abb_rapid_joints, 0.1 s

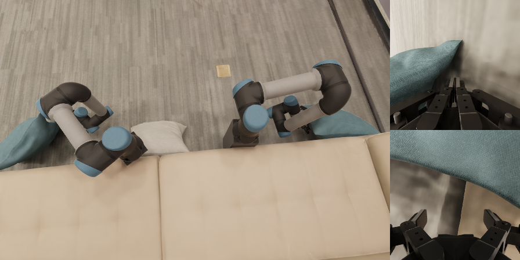R joints -347 -6 116 -233 -125 -28, 18 -809 157, -55 -48 -68, -71 -15 68, 85. L joints -87 7 81 -207 -50 40, 343 912 34, -6 74 -67, 6 -67 -74, 1. Camera -294 10 1534, 30 -5 -95, -15 -99 0
T_ROB_R: MoveAbsJ [-347.0,-6.3,115.8,-232.6,-125.4,-27.9], vmax, fine, tool0;
T_ROB_R: g_MoveTo 85.0;
T_ROB_L: MoveAbsJ [-86.7,6.9,81.1,-206.7,-49.7,40.1], vmax, fine, tool0;
T_ROB_L: g_MoveTo 1.2;

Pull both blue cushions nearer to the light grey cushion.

T_ROB_R: MoveAbsJ [-345.7,-8.6,115.6,-225.1,-123.7,-18.3], vmax, fine, tool0;
T_ROB_L: g_MoveTo 0.0;
